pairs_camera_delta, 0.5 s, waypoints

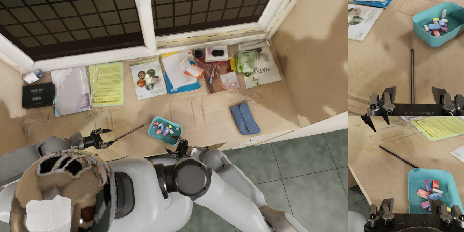R -30 136 1090, -67 -18 72, 42 -89 16, 60. L -316 103 1118, 62 -12 78, 47 85 -24, 60. Camera 1193, 0 -27 -96

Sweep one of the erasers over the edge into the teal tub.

R: position x=-1 y=-1 z=-2 rotation rx=+0.3 ry=-0.2 rz=+0.0 grip=+1 | L: position x=+0 y=+0 z=+0 grip=+1
